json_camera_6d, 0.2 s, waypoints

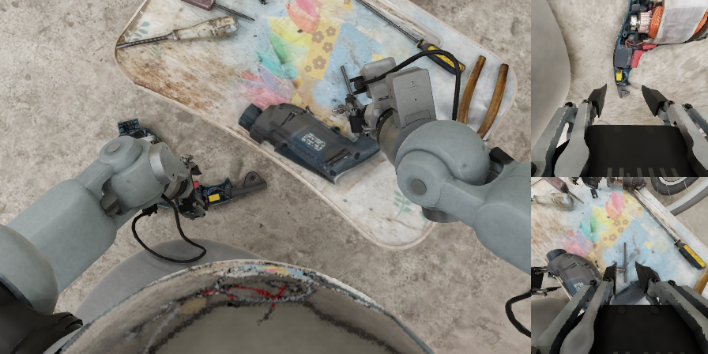R 143 -125 934, -16 -38 91, 96 -28 5, 31. L -116 25 1141, 25 10 96, -23 -96 16, 60. Camera 960, 0 -20 -98
{"right": {"position": [0.143, -0.125, 0.934], "rotation": [-0.237, -0.880, -0.411, 0.958, -0.282, 0.051], "gripper": 0.031}, "left": {"position": [-0.116, 0.025, 1.141], "rotation": [-0.942, 0.260, 0.215, -0.228, -0.960, 0.163], "gripper": 0.060}}

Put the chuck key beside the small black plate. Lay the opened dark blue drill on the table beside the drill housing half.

{"right": {"position": [0.143, -0.125, 0.935], "rotation": [-0.238, -0.880, -0.412, 0.958, -0.282, 0.051], "gripper": 0.031}, "left": {"position": [-0.117, 0.025, 1.143], "rotation": [-0.941, 0.261, 0.214, -0.228, -0.959, 0.165], "gripper": 0.061}}
